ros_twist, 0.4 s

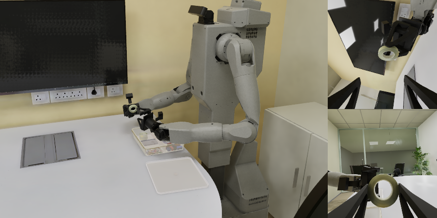R 504 -111 215, 13 89 44, 99 -10 -8, 51. L 493 -18 209, 36 -90 24, -7 -28 -96, 76. Camera 973 1693 888, -33 -88 -34, -94 35 0

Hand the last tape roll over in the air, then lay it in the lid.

right_twist: {linear: {x: 0.001, y: 0.028, z: 0.008}, angular: {x: 0.04, y: -0.09, z: 0.14}}
right_gripper: {position: 0.038}
left_twist: {linear: {x: 0.003, y: -0.022, z: 0.001}, angular: {x: 0.08, y: -0.10, z: -0.09}}
left_gripper: {position: 0.075}
